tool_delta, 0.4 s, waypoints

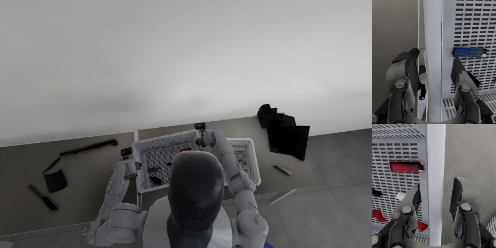R 126 1326 669, -27 92 28, 95 20 25, 41. L -281 1326 500, 6 92 40, 96 -16 24, 41. Camera 1428, 2 85 53, 100 -2 0

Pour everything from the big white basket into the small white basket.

R499496513497498500459 L501503512499499500459
